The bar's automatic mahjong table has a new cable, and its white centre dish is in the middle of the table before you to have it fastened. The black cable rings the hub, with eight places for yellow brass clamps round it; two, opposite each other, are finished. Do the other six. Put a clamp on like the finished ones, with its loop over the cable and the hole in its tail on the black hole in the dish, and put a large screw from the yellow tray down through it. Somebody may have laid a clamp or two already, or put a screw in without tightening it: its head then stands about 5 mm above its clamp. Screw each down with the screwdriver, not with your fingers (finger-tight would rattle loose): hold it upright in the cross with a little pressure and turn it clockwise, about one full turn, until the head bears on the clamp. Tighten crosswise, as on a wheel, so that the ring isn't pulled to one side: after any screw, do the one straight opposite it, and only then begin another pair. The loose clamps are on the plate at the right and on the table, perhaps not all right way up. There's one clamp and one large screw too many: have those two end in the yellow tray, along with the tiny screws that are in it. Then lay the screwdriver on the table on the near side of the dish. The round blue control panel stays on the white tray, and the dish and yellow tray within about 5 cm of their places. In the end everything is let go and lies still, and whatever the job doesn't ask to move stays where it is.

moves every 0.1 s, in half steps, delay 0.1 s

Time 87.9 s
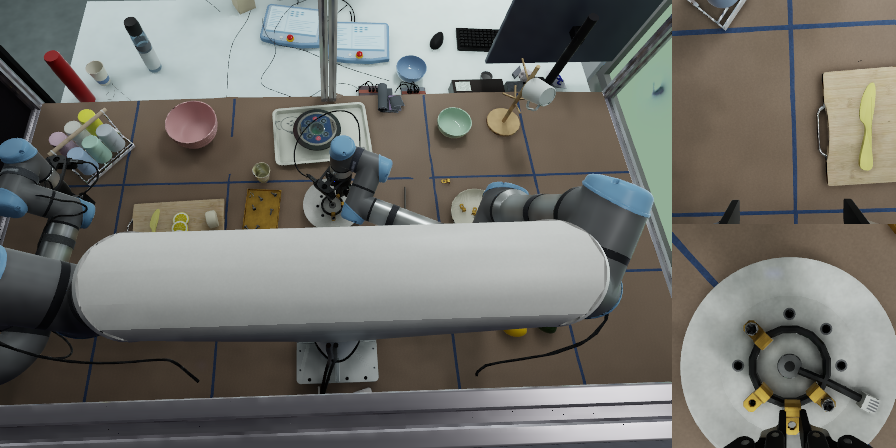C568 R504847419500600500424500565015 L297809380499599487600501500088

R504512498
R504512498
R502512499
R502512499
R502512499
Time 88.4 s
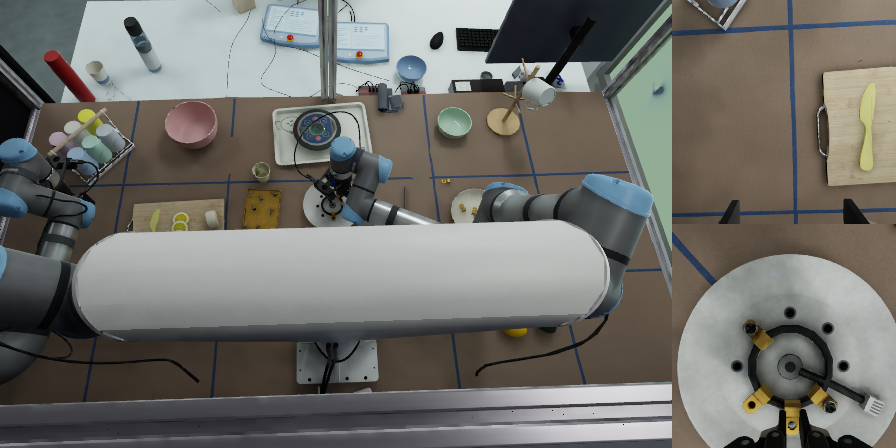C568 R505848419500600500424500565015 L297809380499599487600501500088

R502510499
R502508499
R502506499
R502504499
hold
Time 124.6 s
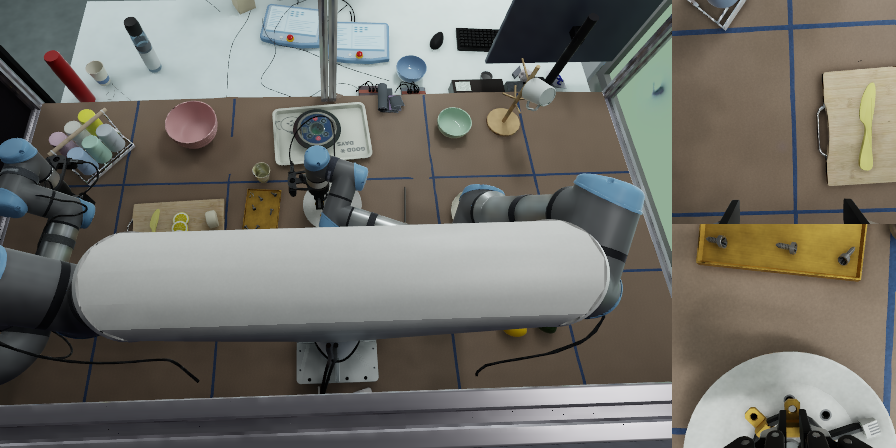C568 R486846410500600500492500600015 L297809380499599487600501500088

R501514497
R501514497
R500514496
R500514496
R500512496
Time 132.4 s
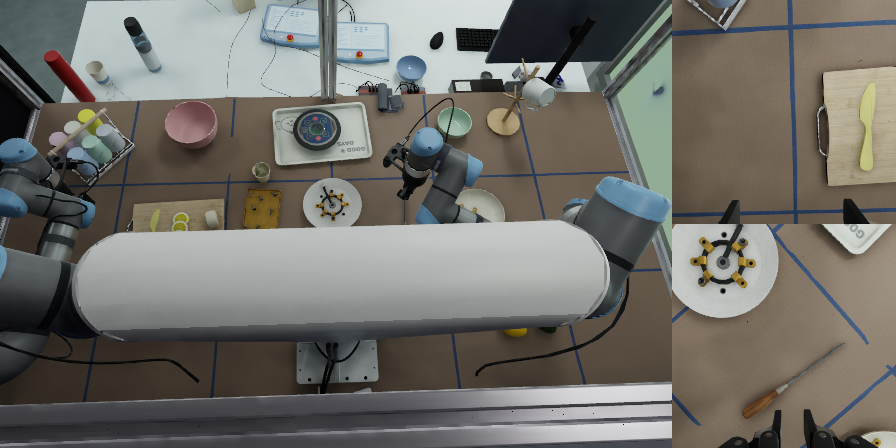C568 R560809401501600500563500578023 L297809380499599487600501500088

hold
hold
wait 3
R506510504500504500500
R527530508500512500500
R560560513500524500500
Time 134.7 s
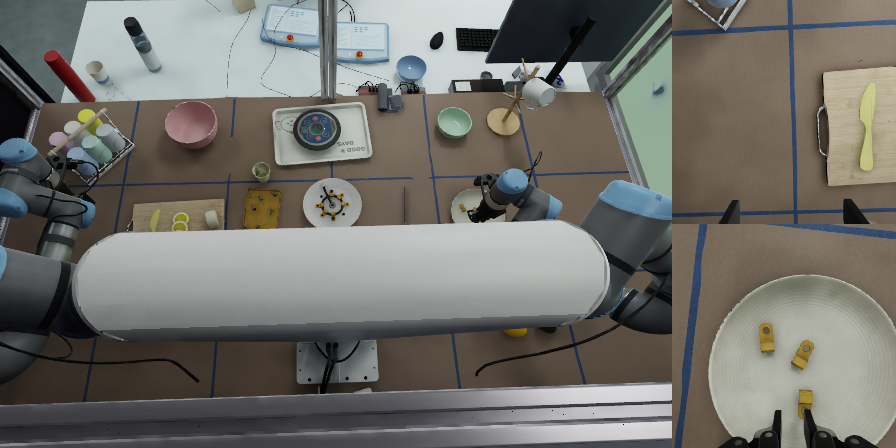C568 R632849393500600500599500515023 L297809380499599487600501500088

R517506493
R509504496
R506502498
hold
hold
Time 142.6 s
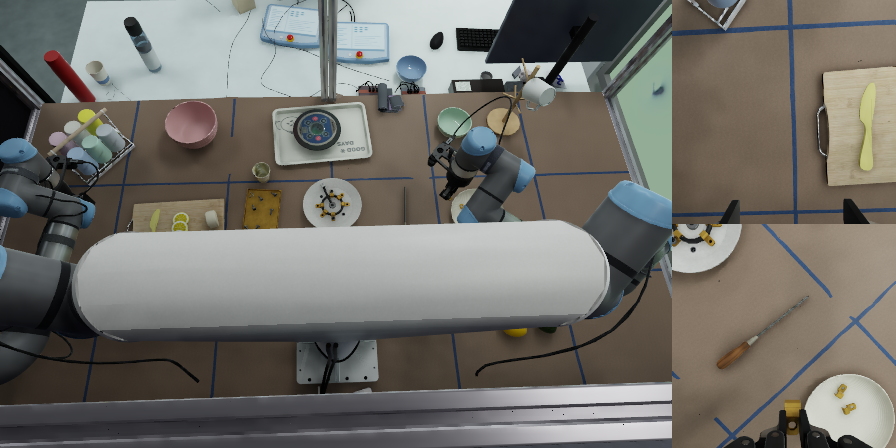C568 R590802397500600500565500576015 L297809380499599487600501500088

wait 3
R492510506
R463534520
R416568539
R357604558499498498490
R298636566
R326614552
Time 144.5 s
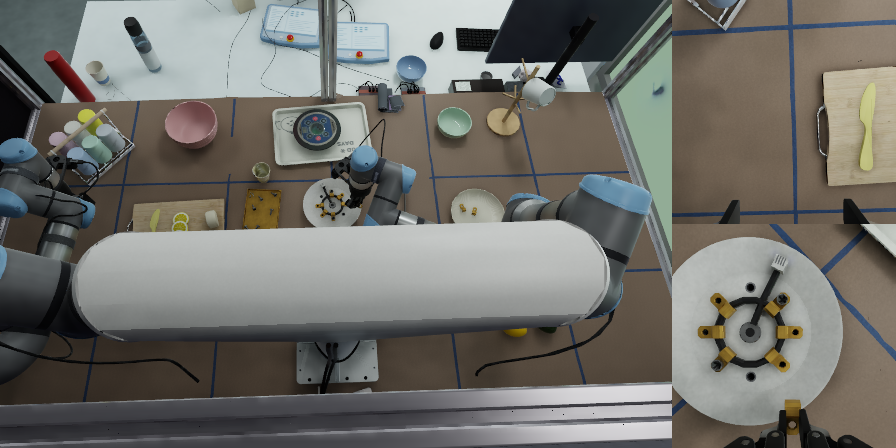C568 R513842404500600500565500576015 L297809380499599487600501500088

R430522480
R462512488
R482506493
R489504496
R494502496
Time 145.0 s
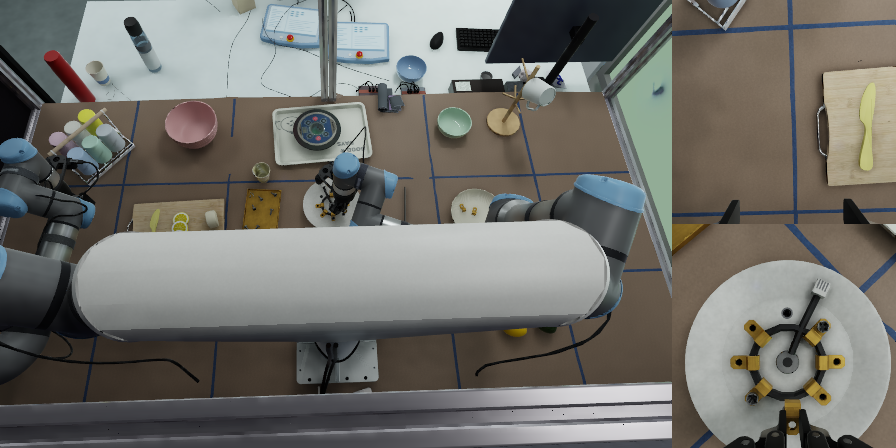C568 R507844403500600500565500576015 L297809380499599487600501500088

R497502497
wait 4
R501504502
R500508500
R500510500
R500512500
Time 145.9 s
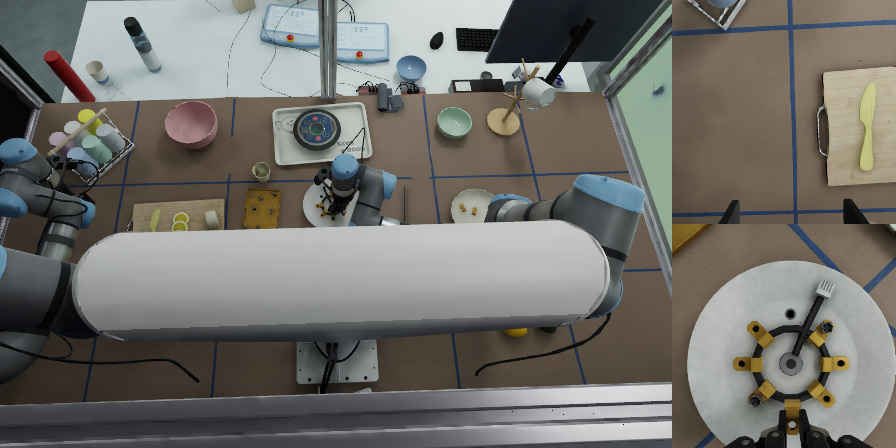C568 R506845402500600500565500576015 L297809380499599487600501500088

R500512500
R500512500
R502512499
R503512501
R503510501
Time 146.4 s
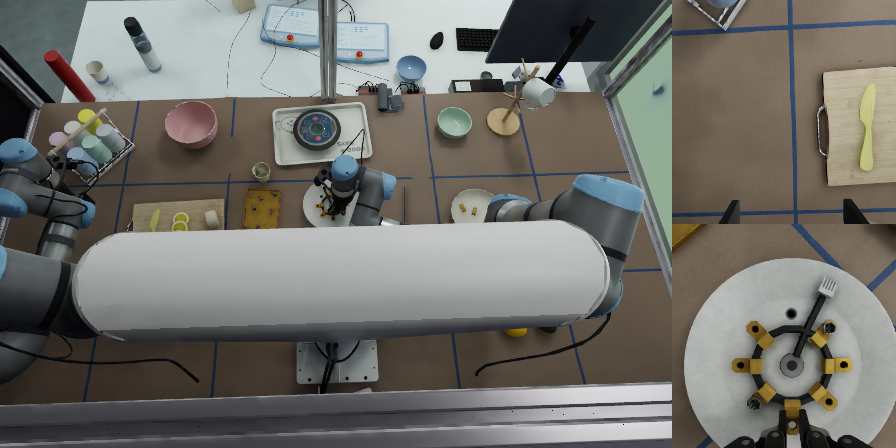C568 R506846402500600500565500576015 L297809380499599487600501500088

R503510501
R503510501
R502510499
R502512499
R502512499
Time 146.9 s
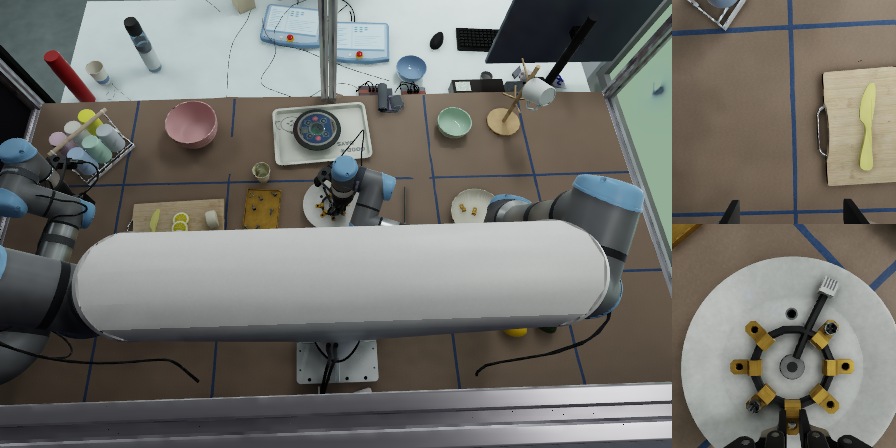C568 R506847402500600500565500576015 L297809380499599487600501500088

R503510501
R503510501
R503510501
R503508501
R502506499
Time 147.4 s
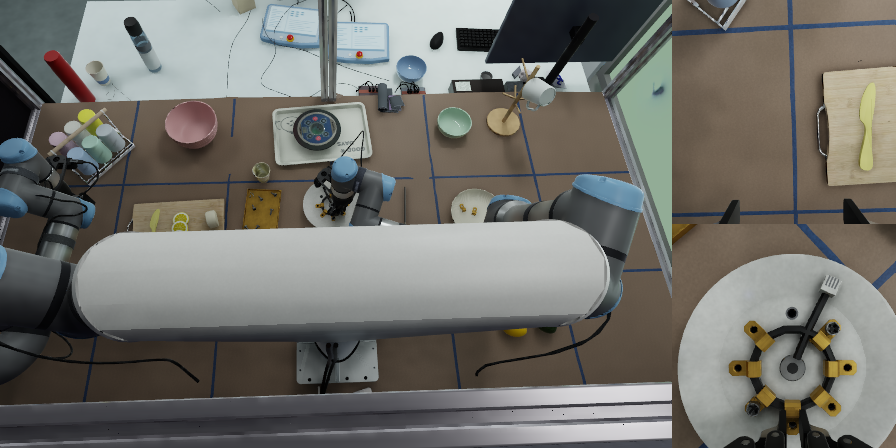C568 R506849402500600500565500576015 L297809380499599487600501500088

R502504499
R502502499
hold
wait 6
R500500500500500500514
R500500500500500500509
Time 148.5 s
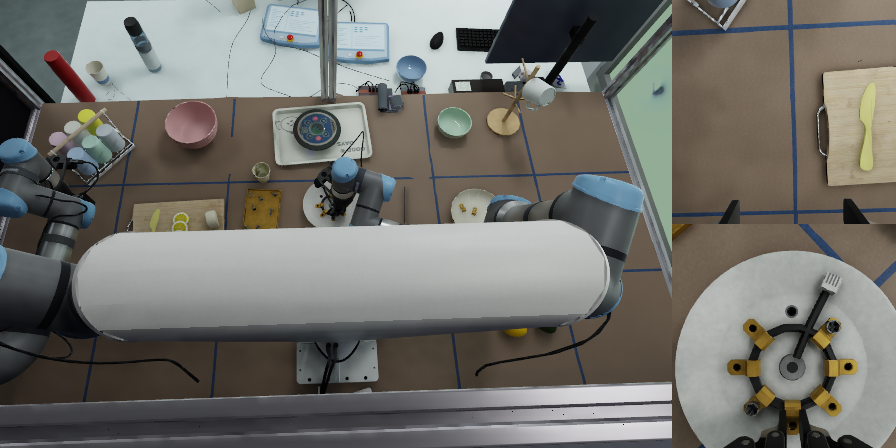C568 R506849402500600500565500576015 L297809380499599487600501500088

R500500500500500500509
R500500500500500500509
R500500500500500500507
hold
hold
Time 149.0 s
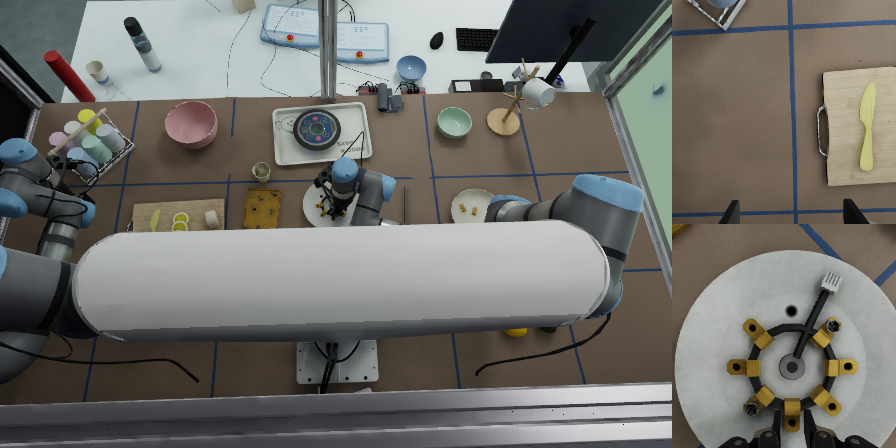C568 R506849402500600500565500576023 L297809380499599487600501500088

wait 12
R500472500
R500444500
R516410502500516500500
R535384505500532500500
R566370506500546500500
R597364508500556500500
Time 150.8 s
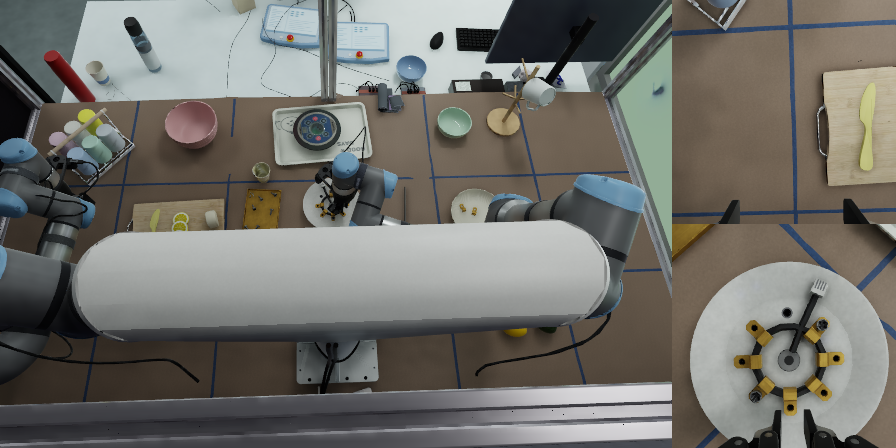C568 R508838402500600500571500570023 L297809380499599487600501500088

R620362509500562500500
R599394507500548500500
R605392507500550500500
R610390507500552500500
R623378508500558500500
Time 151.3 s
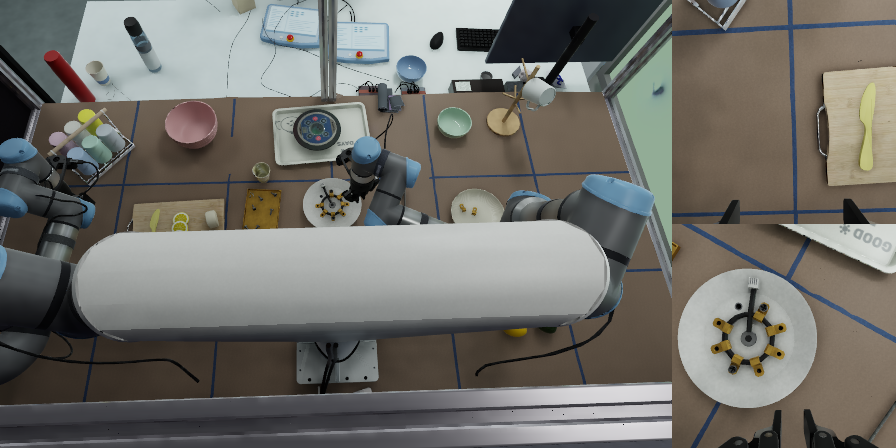C568 R523820403500600500588500548023 L297809380499599487600501500088

R598402505500546500500
R571430504500532500500
R542460501500518500500
R522480501500510500500
R512490502
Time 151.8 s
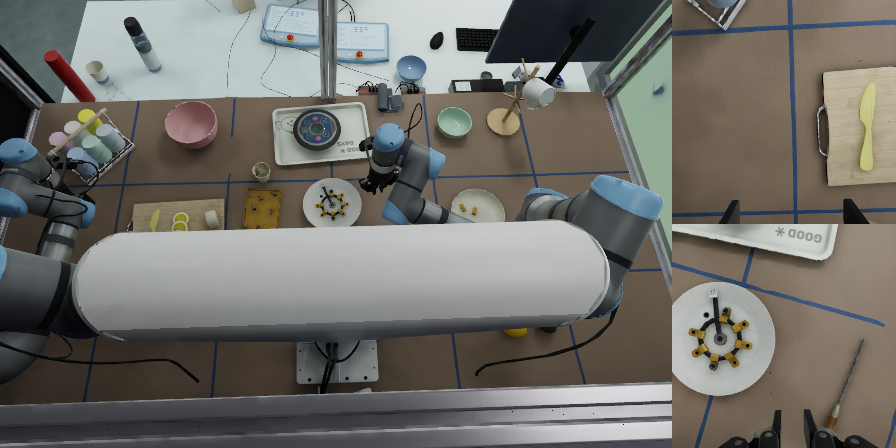C568 R535809404500600500595500531023 L297809380499599487600501500088

R507496501
R504498500
hold
hold
hold
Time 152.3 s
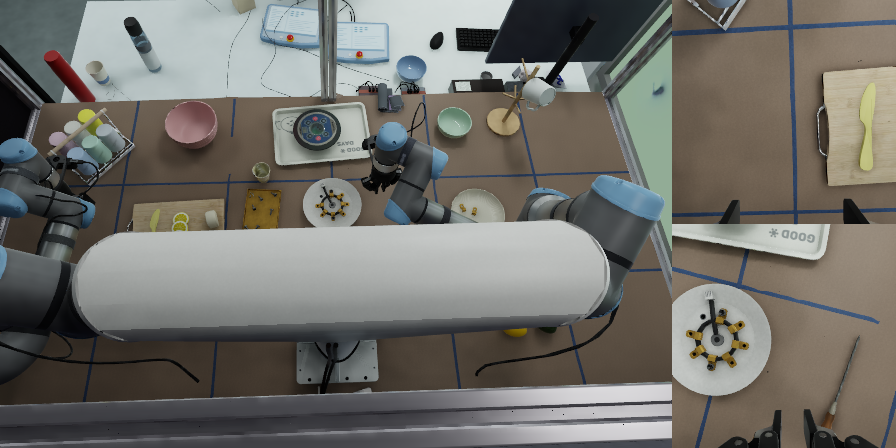C568 R536808404500600500596500529023 L297809380499599487600501500088

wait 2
R507510506
R536534517
R582570534
R642608550
R701640556
R674618544
R716630539499502498500
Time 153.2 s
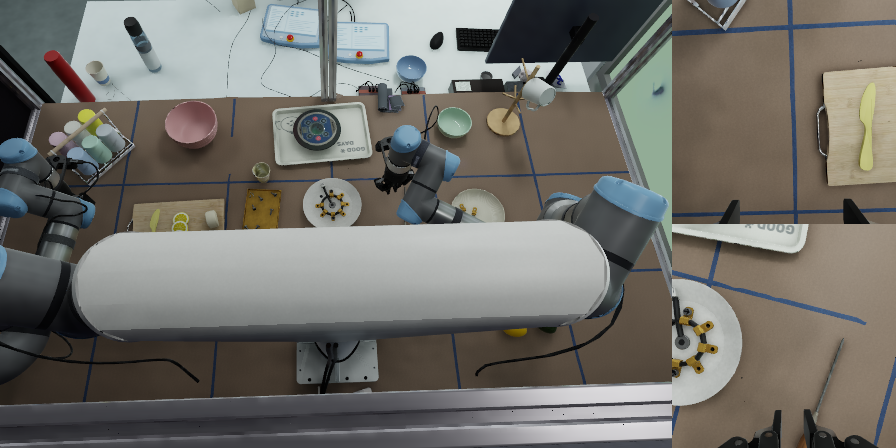C568 R556823411500600500595500530023 L297809380499599487600501500088

R752634528
R709606520
R741608508
R758602492500502500500
R707578489
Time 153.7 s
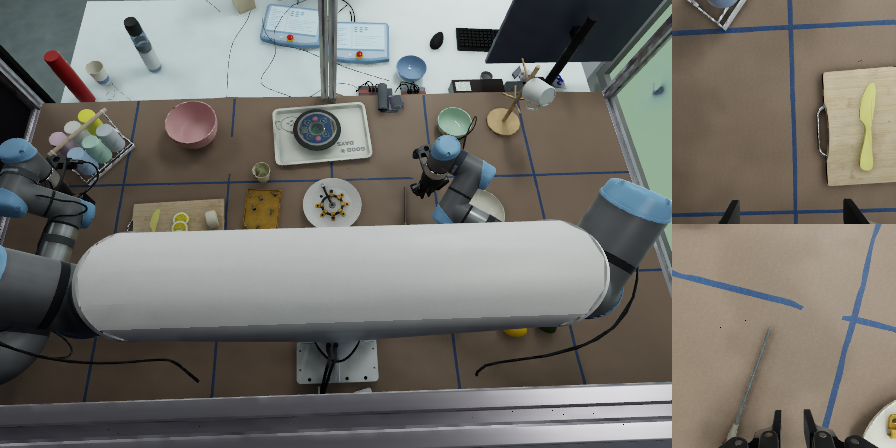C568 R587839414501600500596499529023 L297809380499599487600501500088

R713570477
R692558471
R662544471
R615530478
R572518484
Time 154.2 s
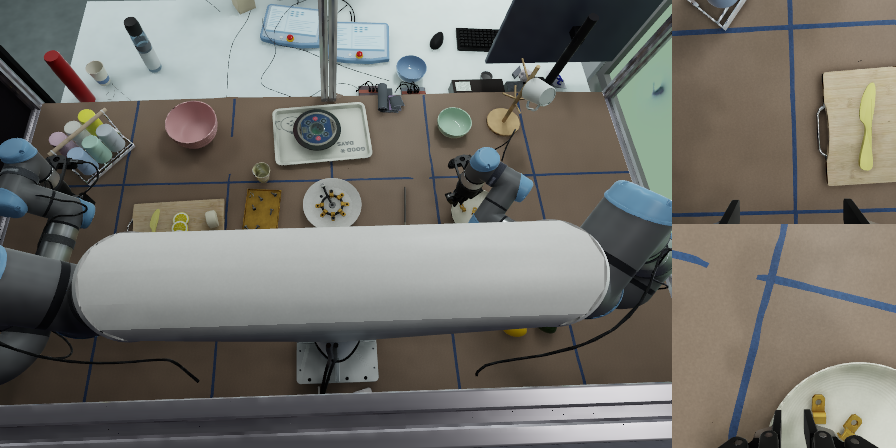C568 R616848410500600500596500528023 L297809380499599487600501500088

R538510492
R518506496
R510504498
R504502500
hold
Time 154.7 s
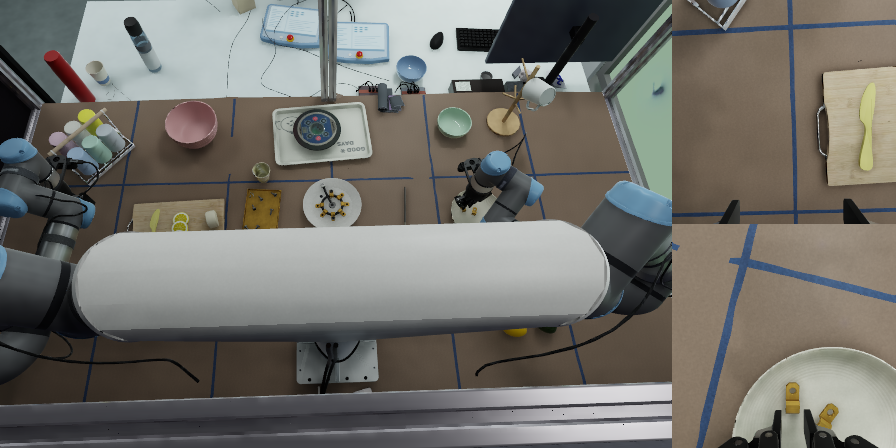C568 R620850409500600500596500528023 L297809380499599487600501500088

hold
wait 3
R498504501500502500505
R497510503500502500505
R497514503500502500505
R497516503501502502505
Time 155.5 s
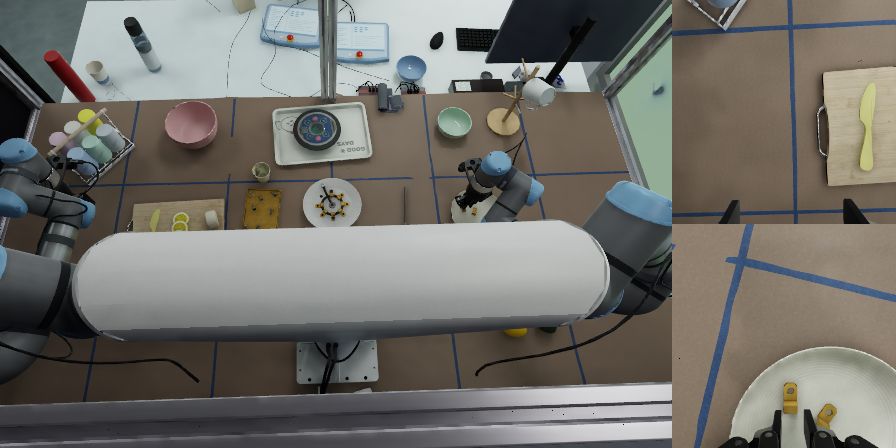C568 R621850410500600500596500528026 L297809380499599487600501500088

R497518503
R497516503
R497516503
R497514503
R497514503
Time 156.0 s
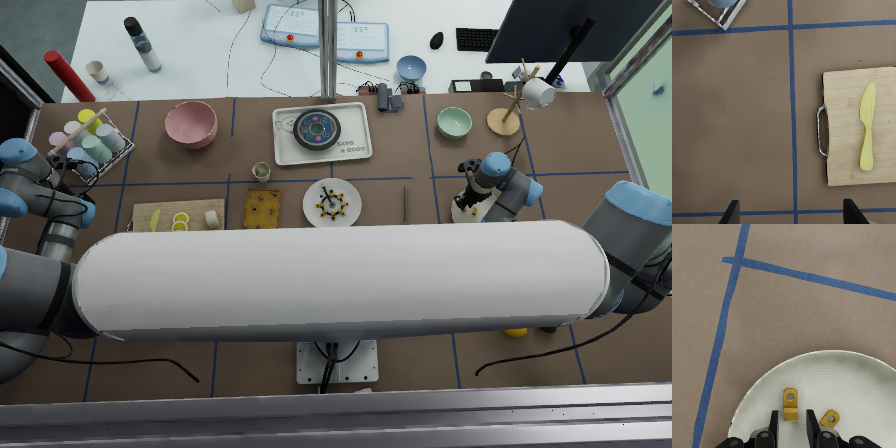C568 R621853410500600500596500527028 L297809380499599487600501500088

R497512503
R496510502
R496510502
R496510502
R496510502
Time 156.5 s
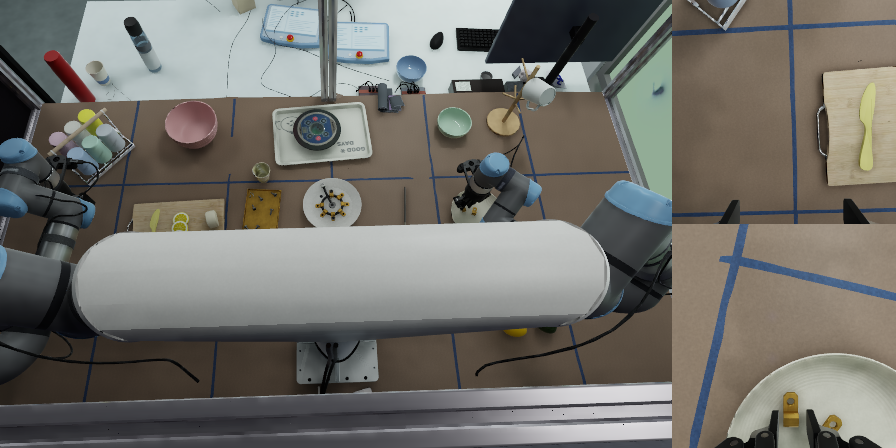C568 R620854411500600500596500527028 L297809380499599487600501500088

R496508502
R496508502
R498508501
R498508501
R498510501500502500500
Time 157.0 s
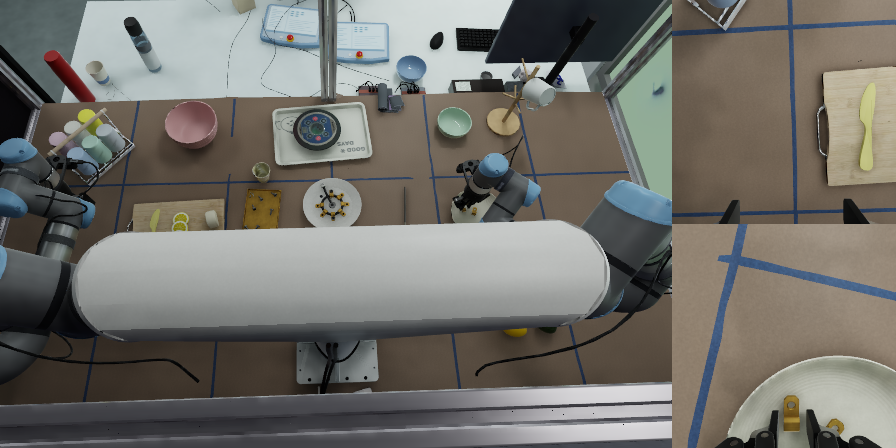C568 R620855411500600500596500527028 L297809380499599487600501500088

R496510502
R496508502
R498506501
hold
hold
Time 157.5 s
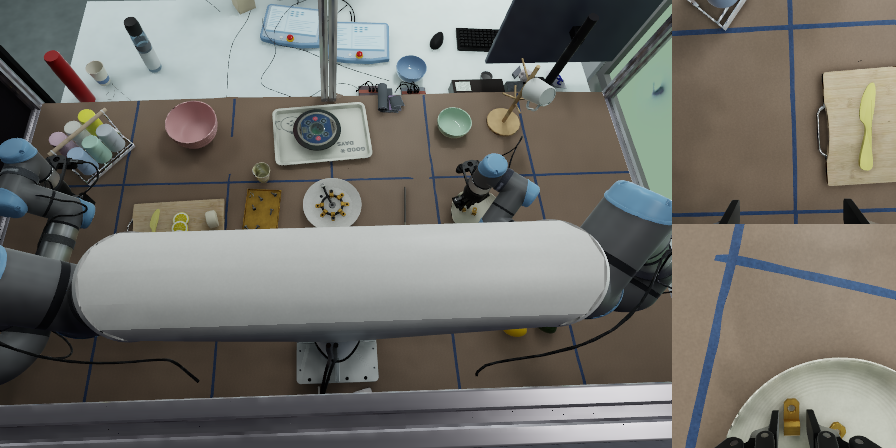C568 R620856411500600500596500526028 L297809380499599487600501500088

hold
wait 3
R500498500500500500472
R500498500500500500472
R500498500500500500472
hold
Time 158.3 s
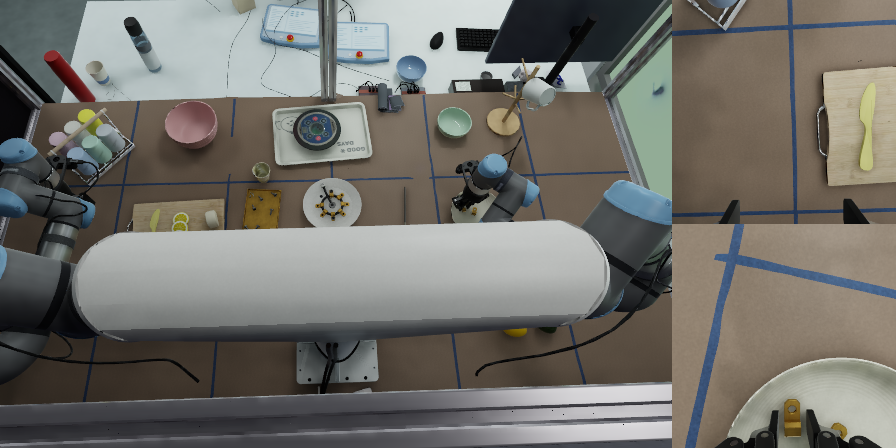C568 R620857411500600500596500526018 L297809380499599487600501500088

R500498500500500500482
R500498500500500500485
R500468500500500500485
R500440500500500500485
R486410502500484500490
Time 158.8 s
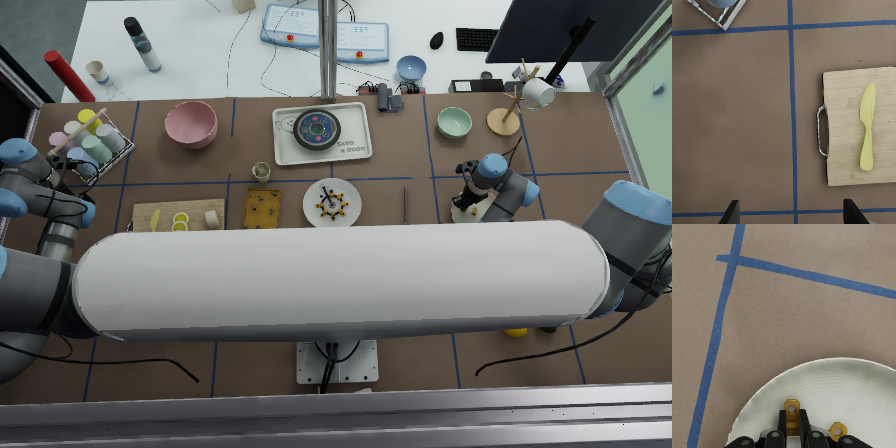C568 R620855411500600500596500526015 L297809380499599487600501500088

R470390502500468500490
R438380503500452500490
R414374503500444500490
R391370506500438500490
R381368506500436500490
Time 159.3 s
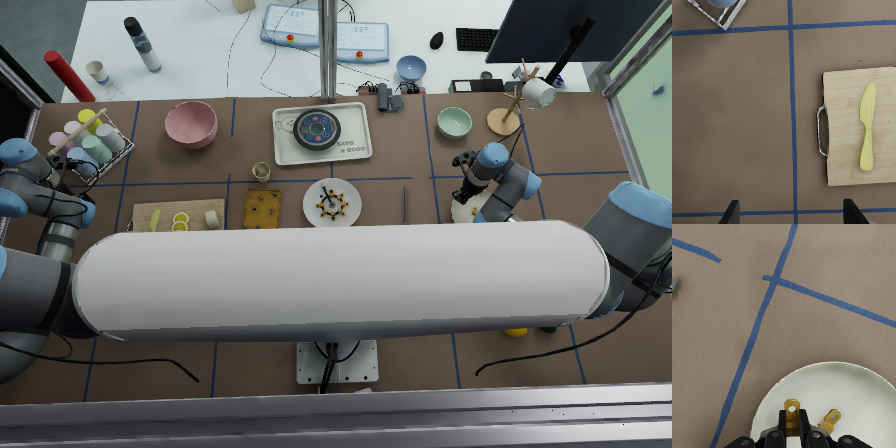C568 R612838412500600500589500545015 L297809380499599487600501500088

R374368507500434500490
R404398505500450500490
R401398504500450500490
R399396504500460500490
R389388505500468500490
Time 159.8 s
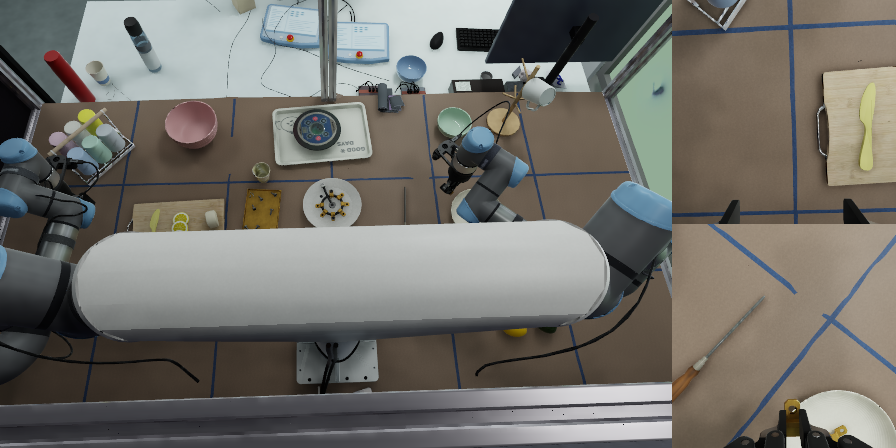C568 R596821412500600500572500569015 L297809380499599487600501500088

R378378505500478500490
R373372505500486500490
R401402504500492500490
R434432503
R461460502
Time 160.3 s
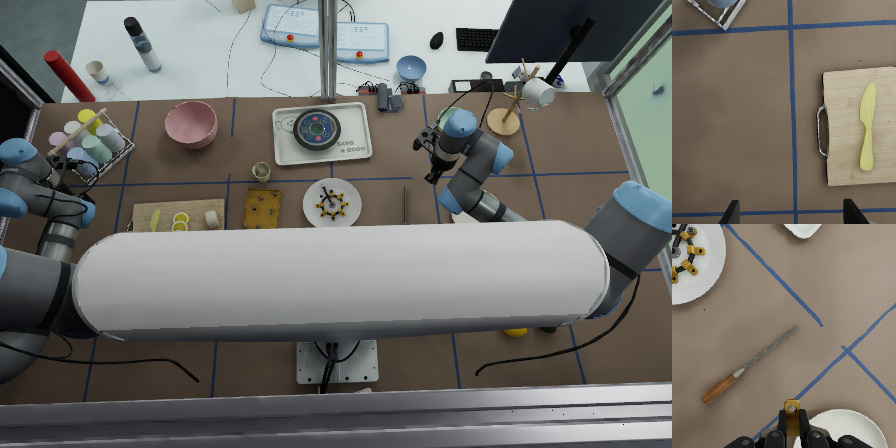C568 R578803413500600500565500576015 L297809380499599487600501500088

R481480502
R490490502
R496494502
R498498501
hold
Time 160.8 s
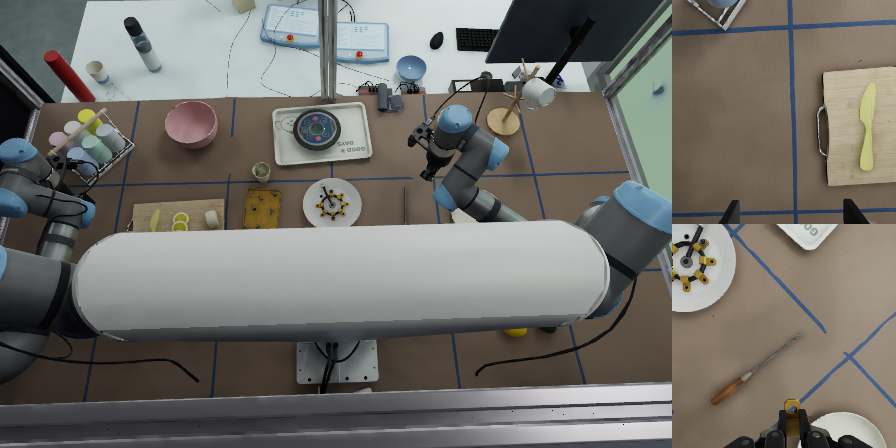C568 R576801413500600500565500576015 L297809380499599487600501500088

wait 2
R492508506
R462528519
R418558538
R362592553
R306622565499500498490
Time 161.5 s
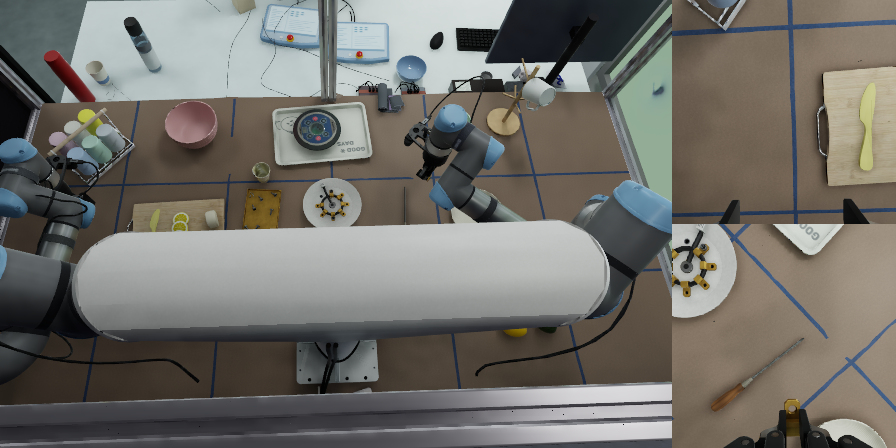C568 R568807417500600500565500576015 L297809380499599487600501500088

R332604551
R295618545
R263628531
R304604522
R272612507
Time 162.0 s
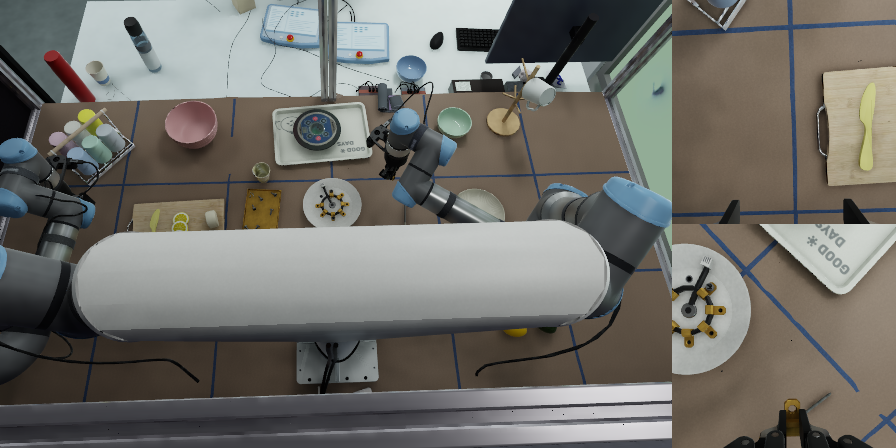C568 R540823424501600500565500576015 L297809380499599487600501500088

R253614489
R300590487
R287588471
R293580459
R305572454
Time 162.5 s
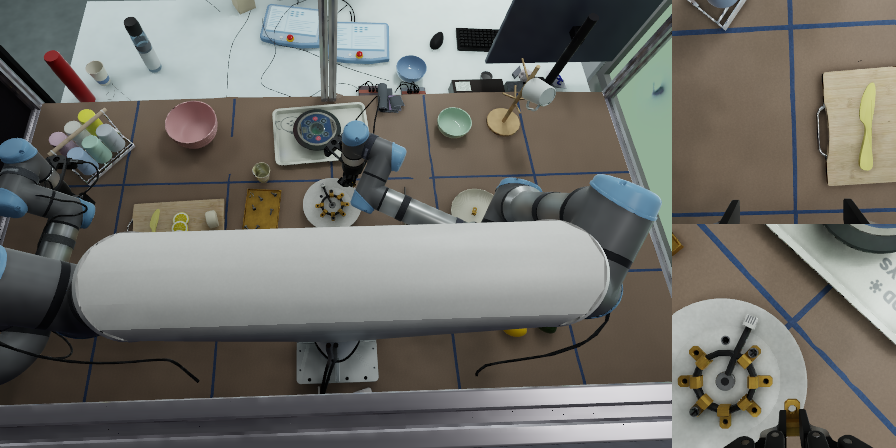C568 R508837423501600500565500576015 L297809380499599487600501500088

R341556456
R392538466
R436522478
R466514487
R483508492
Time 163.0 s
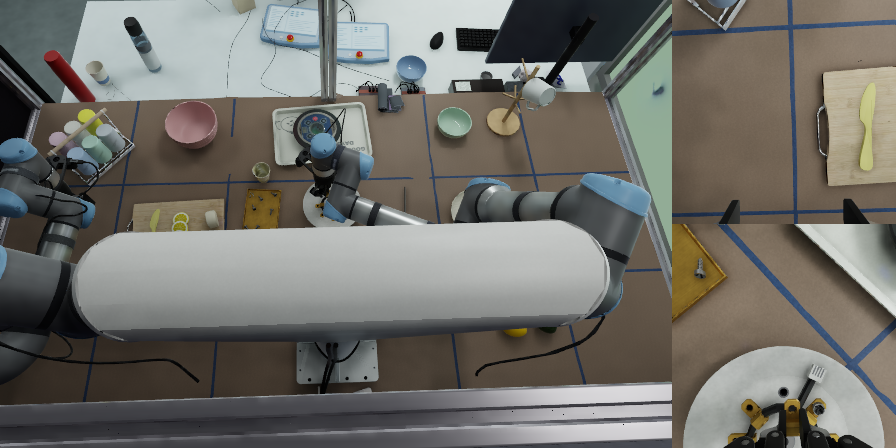C568 R489843418501600500565500576015 L297809380499599487600501500088

R491504495
hold
hold
R505500502
R507498501
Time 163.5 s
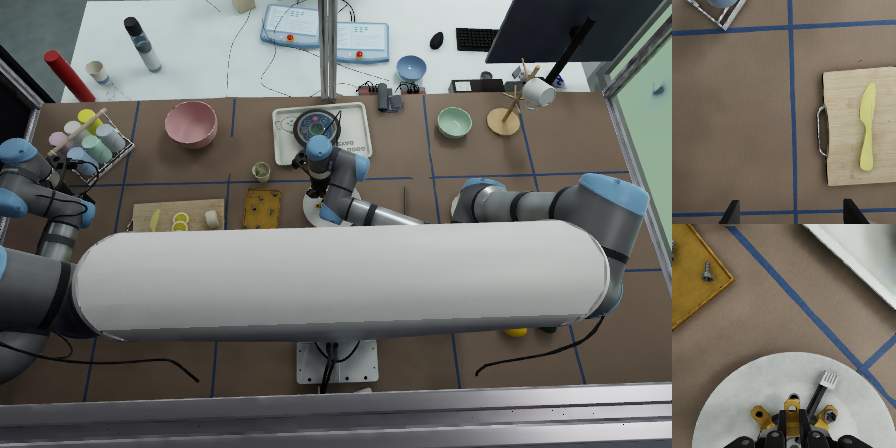C568 R488844417501600500565500576015 L297809380499599487600501500088

R507498501
R507498501
R507500501
R503500503
hold
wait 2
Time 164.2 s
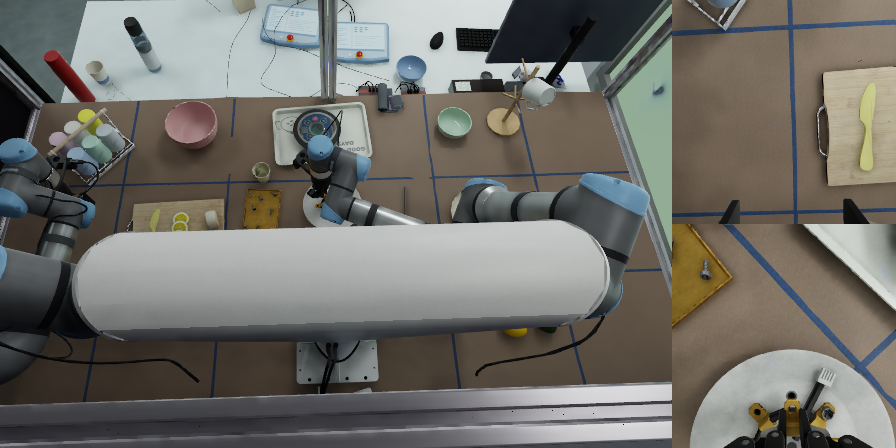C568 R489844418501600500565500576015 L297809380499599487600501500088

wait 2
R498506501
R498508501
R497510499
R497510499
R497510497
R497510497
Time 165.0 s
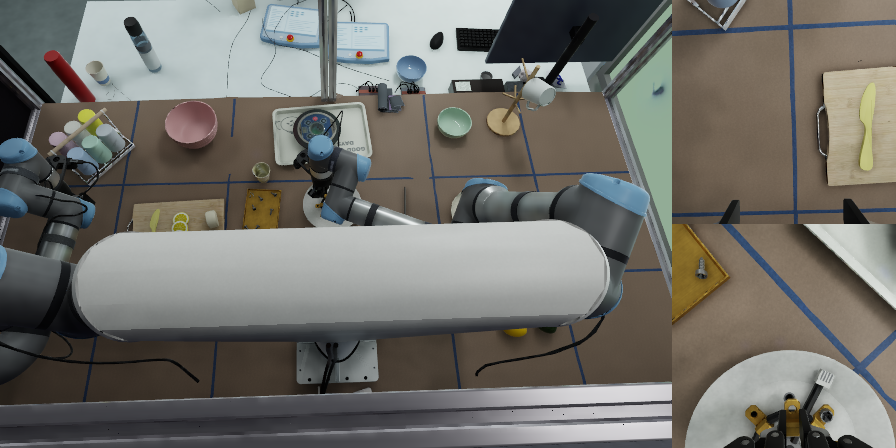C568 R489845418501600500565500576015 L297809380499599487600501500088

R497510497
R497510497
R497510497
R497508497
R496508495
